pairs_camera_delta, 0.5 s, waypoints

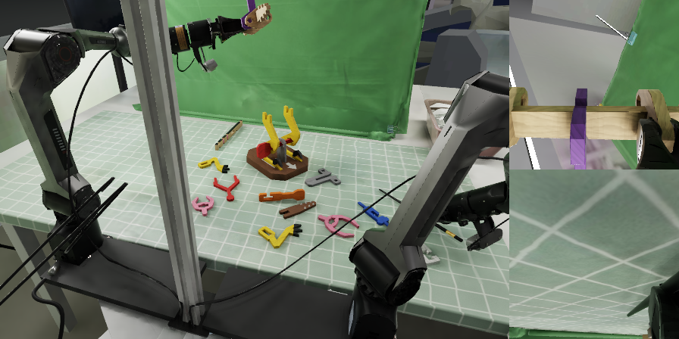R 411 108 773, -32 30 90, -88 25 -40, 5. L -29 -340 777, 97 -22 12, -18 -27 95, 8. Camera 531, 0 -84 -54

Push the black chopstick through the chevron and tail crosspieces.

R: position x=-3 y=-40 z=-20 rotation rx=-3.9 ry=-1.6 rz=-21.9 grip=-5 | L: rotation rx=+0.1 ry=+0.0 rz=+0.0 grip=-8
